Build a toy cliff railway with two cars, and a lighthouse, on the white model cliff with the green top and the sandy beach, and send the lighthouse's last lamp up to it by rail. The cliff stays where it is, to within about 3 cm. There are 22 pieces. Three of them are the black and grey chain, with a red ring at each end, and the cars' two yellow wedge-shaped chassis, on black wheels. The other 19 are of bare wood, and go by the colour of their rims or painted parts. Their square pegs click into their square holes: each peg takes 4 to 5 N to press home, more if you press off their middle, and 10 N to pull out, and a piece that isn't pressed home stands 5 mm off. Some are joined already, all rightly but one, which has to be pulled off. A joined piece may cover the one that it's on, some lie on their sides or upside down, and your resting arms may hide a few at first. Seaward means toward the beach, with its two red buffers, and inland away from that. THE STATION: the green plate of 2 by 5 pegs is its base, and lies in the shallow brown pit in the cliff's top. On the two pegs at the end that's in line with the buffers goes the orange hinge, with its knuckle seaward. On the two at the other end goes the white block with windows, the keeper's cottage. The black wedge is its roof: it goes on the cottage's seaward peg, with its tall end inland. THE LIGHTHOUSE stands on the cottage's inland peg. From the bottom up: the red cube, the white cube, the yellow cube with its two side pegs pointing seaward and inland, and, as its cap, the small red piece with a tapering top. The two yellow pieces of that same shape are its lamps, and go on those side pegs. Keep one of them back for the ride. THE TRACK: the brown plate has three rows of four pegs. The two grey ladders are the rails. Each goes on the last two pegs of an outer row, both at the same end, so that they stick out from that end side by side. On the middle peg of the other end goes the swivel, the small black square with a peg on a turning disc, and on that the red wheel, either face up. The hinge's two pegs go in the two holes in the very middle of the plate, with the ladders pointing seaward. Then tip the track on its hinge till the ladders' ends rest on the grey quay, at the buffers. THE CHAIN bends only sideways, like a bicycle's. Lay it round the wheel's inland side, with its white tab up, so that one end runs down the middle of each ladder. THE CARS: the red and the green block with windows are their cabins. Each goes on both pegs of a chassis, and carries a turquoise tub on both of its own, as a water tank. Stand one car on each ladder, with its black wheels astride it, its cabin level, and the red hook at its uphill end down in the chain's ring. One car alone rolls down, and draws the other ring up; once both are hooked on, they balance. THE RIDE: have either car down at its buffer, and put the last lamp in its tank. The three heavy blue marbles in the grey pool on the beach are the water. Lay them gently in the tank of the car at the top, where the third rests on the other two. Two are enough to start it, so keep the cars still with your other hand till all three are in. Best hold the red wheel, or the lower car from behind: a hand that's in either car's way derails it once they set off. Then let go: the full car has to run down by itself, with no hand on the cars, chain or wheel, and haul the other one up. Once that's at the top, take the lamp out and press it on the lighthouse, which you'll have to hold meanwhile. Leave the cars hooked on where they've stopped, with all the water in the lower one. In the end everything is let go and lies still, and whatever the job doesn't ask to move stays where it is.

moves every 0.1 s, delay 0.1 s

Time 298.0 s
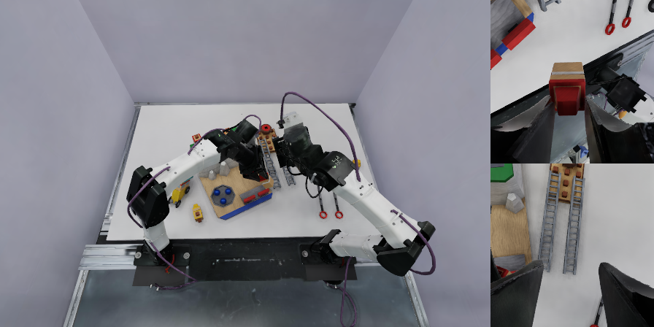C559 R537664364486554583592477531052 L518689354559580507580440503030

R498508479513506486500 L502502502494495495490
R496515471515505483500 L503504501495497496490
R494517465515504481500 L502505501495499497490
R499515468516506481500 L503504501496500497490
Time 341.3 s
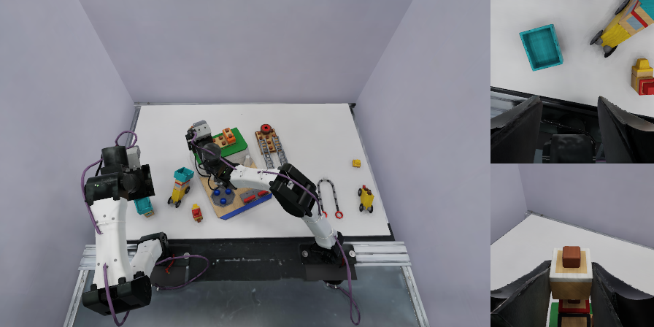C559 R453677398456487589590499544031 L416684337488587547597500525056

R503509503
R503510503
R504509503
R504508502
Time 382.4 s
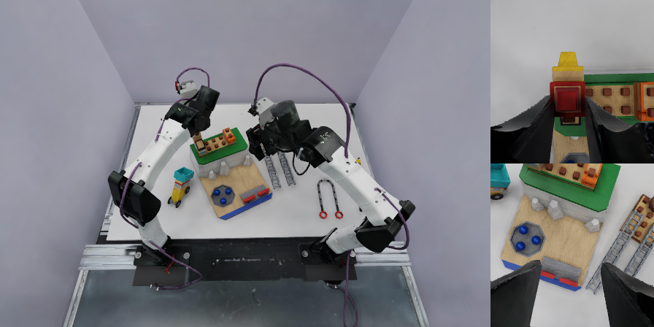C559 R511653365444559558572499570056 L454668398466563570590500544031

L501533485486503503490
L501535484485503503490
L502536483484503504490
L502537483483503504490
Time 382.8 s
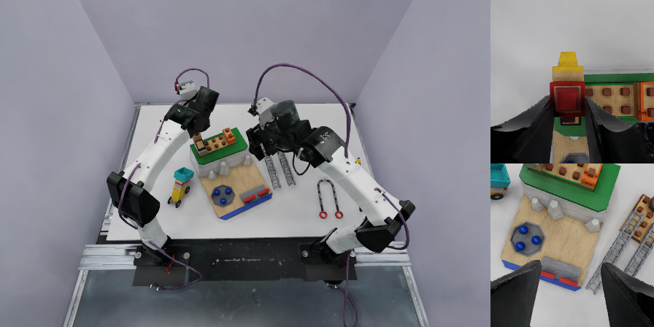C559 R511653365444559558572499570056 L454668398466562571590499544031

L502536484483503504490
L501536484483503504490
L502536484483503504490
L502536484483503504490
L502536484483503504490
L502536484483503504490
L502536484483503504490
L501524489489502503490
L500513494494501501490
L499502498499500500490
L498490503504499499490
L499491503504499499526
L499492503503499499526
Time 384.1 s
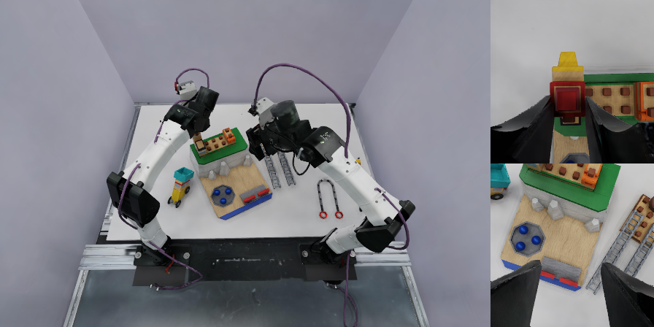C559 R511653365444559558572499570056 L454668398466562571590499544032

L499492502503499499523
L499493501
L499493501
L499493501
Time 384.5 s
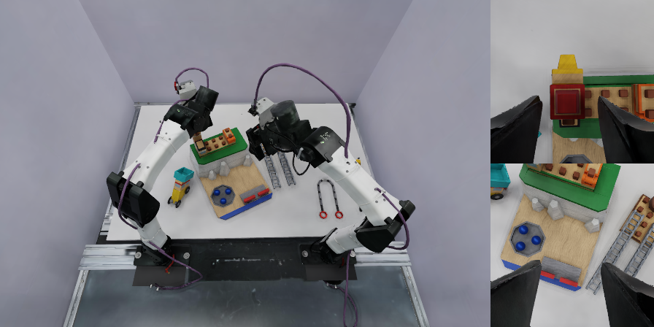C559 R511653365444559558572499570056 L454668398466562571590498544056

L499493500
L499493500
L499493500
L499493500
L499493500
L499493500
L499494500
L499494501
L500495501
L500496501
L500496501
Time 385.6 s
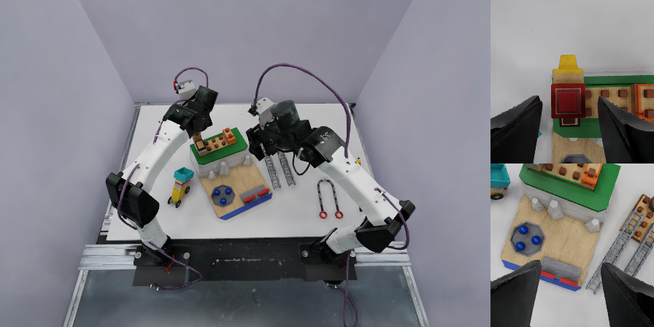C559 R511653365444559558572499570056 L454667398467561572590498544056

L500496501
L500496501
L500496501
L500496501
L500496501
L500497501
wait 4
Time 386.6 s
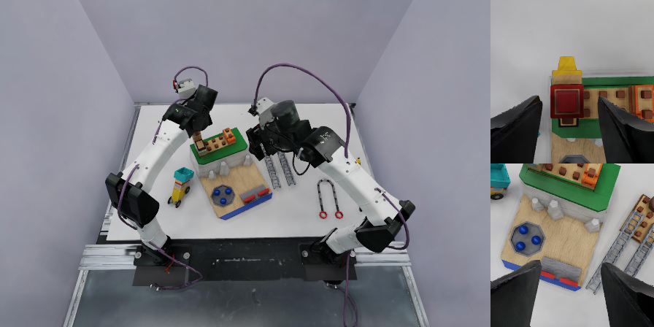C559 R511653365444559558572499570056 L454666398467561572590497544056

hold
hold
hold
R501503504500501500500 L500499499
R502507508 L500497498
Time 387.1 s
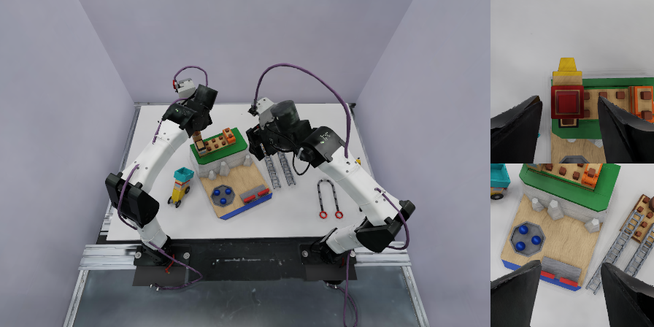C559 R511653365444559558572499570056 L454666399467560573590497544056

R505517518499504500500 L501490497
R507525528499507500500 L502486495
R504520524500505501500 L501490495
R502520527501505501500 L502494495497500501500
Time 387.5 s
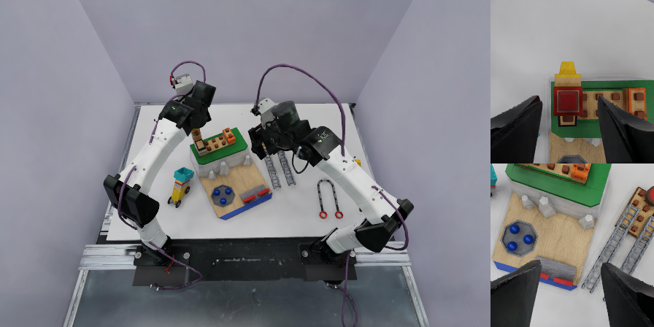C559 R513659370448562559575500566056 L454659398467558575589494544056

R501520530502505502500 L503500494494500502500
R503524535502507502500 L505498493494501502500
R502519529502506502500 L505500495495501502500
R502519529502506502500 L504502493495501503500
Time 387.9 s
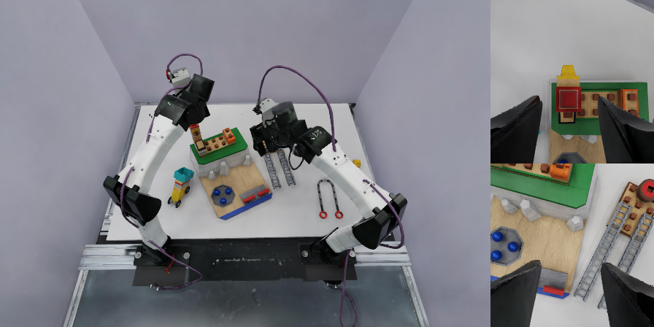C559 R516667377452563562579500561056 L453653398467557575589493544056

R502518531503506502500 L503502494494501503500
R505523537503508502500 L504498494495501502500
R504519530502507502500 L505501496495501502500
R504522530502507502500 L501504494494503503500
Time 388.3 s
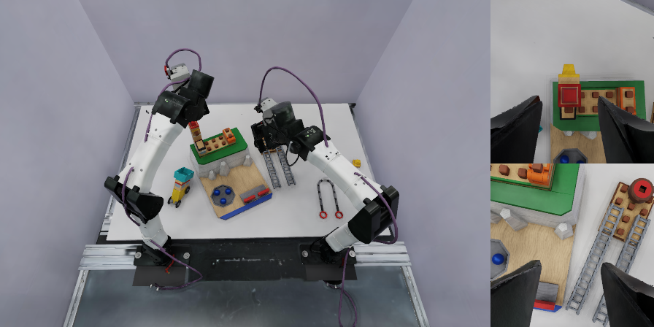C559 R517674385456563564582500557056 L453649396467557575589493544056

R504521530503508502500 L499506493494504503500
R506525536503510502500 L497504492494506503500
R505520529502509501500 L498503494495506502500
R504523529502510501500 L494499490496510502500
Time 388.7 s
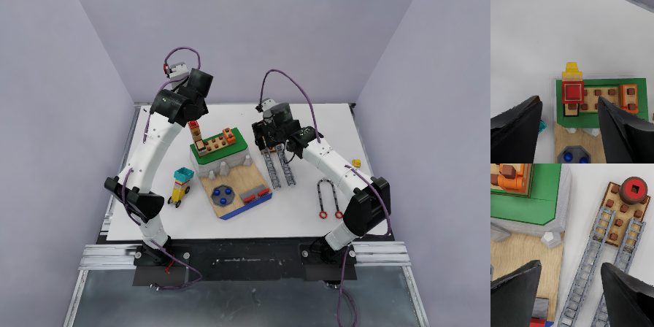C559 R519681391459563566585500553056 L453648395467558575590495543056

R504523529502511502500 L489495487496512501500
R505528534503513502500 L484492484497515501500
R506524528502511501500 L490494489498513500500
R506526528502512501500 L492497491498516501500
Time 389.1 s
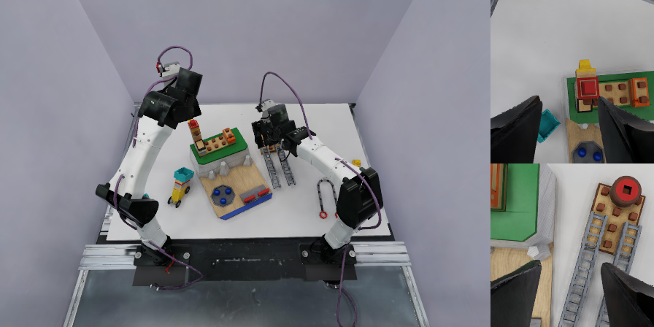C559 R520691400465564569589499545056 L447645391471558576593497537056

R505525528502513502500 L494500492497518501500
R505528532503515502500 L490502492496521502500
R505524525502512501500 L494501494497517501500
R506526526502513501500 L492500495498520500500
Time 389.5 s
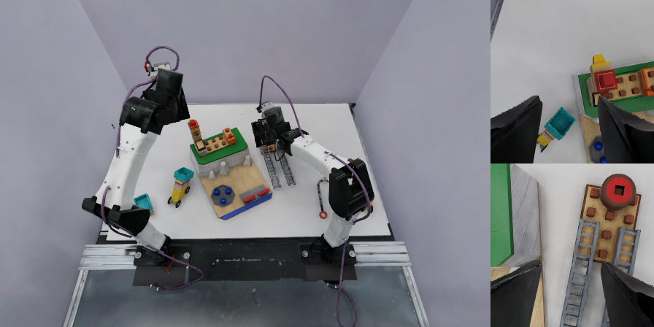C559 R521700407472564571593499537056 L441642387478559578596499528056

R506524527503513501500 L490503497498522500500
R505517524503512502500 L494508500497519500500
R505514521503510501500 L491514506498518500500
R503504517503508502500 L497518512499518500500
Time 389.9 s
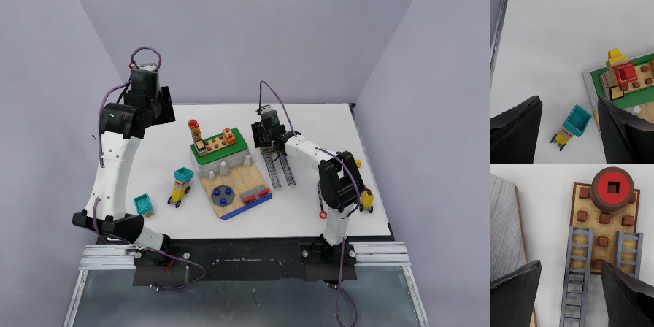C559 R522710411479566572596498529056 L433640385485559579598500518056

R501495516505507503500 L498522514499517500500
R501493514505506502500 L497519517500514499500
R501492513504505502500 L503515517502513499500
R501491511504504502500 L504512515502512498500
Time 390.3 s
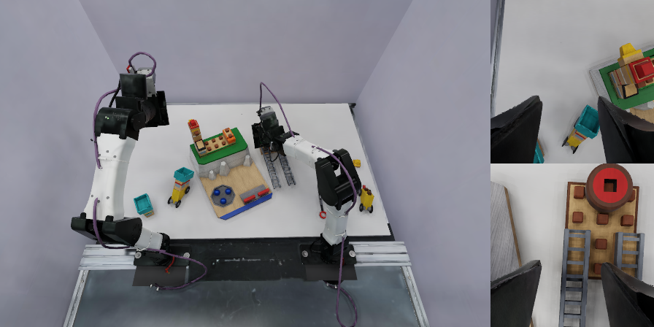C559 R522712413482566573597498525056 L429646387491561579599502510056

R500490511504504502500 L504511513502510498500
R500490511504503502500 L504509512502509498500
R500490510504503502500 L505509511502508498500
R500490510504503502500 L505510510502508498500
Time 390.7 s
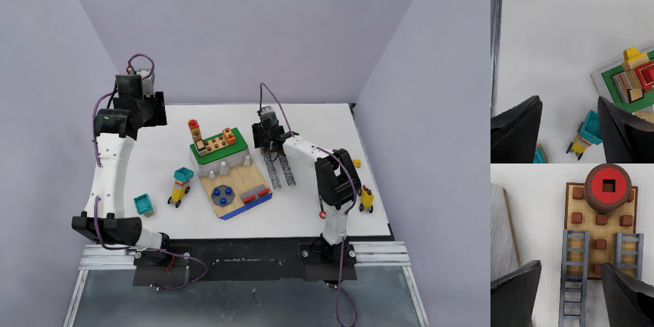C559 R523713413482566573597498525056 L427648389494561579600502506056

R500490510504503502500 L505510509501508498500
R500491510504503502500 L504510509501508498500
R500491510504503502500 L505507508501507498500
R500491509503503501500 L507507507501507498500
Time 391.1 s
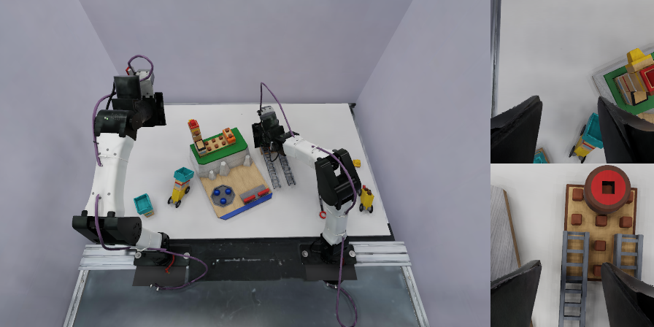C559 R522712413482565574597499525056 L426650391496560580600502504056

R500492508503503501500 L508507506501506498500
R500493507502502501500 L508507505501506498500
R500493507502502501500 L508507505500506498500
R500493507502502501500 L508506504500506498500
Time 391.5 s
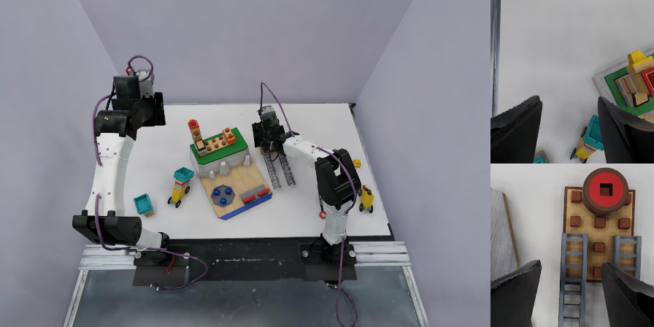C559 R523712414483565574597499524056 L426650391496560580600502504056

R500493507502502501500 L508505504500506498500
R499493507502502501500 L508505504501505498500
R499493507502502501500 L508505504501505498500
R500493506502502501500 L508505504500505497500
R500495504 L507505503500505497500
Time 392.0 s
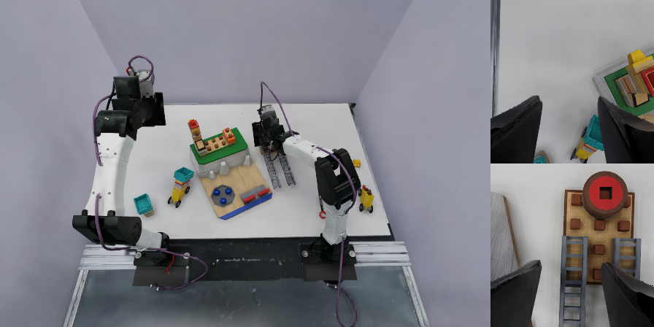C559 R522712415483564575597499524056 L426650391496560580600502503056

R500495504 L508505503500505498500
R500495504 L508505503500505498500
R500495504 L508505503500505498500
R500495504 L508505503500505498500
R500495504 L508505503500505498500
R500496503 L507505503500505498500
R500497502 L506504503500504498500
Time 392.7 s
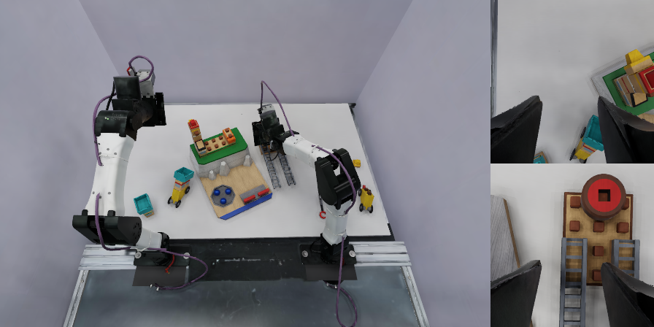C559 R522711415483564575597499523056 L427651392498560580600501501056

L503502502
L501501502
hold
hold
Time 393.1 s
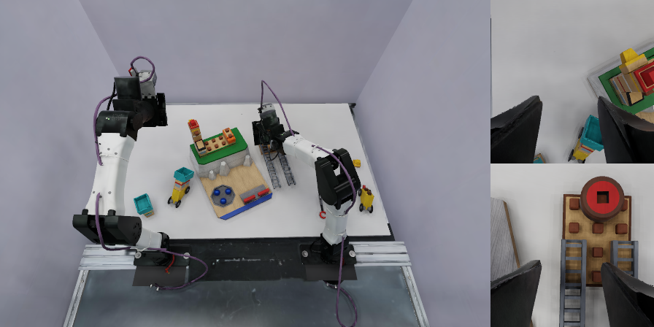C559 R523710415483563576598499522056 L428651392501560580600500499056

hold
hold
hold
hold
hold
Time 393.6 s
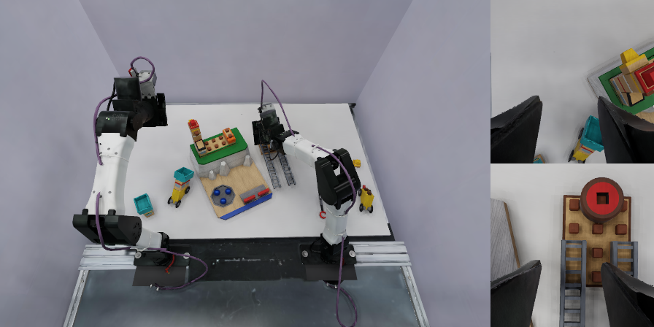C559 R522710416483563576598499522056 L428652392501560580600499499056

hold
R500502501
R500504502
R500509504
R501513506501500500500
R500516508
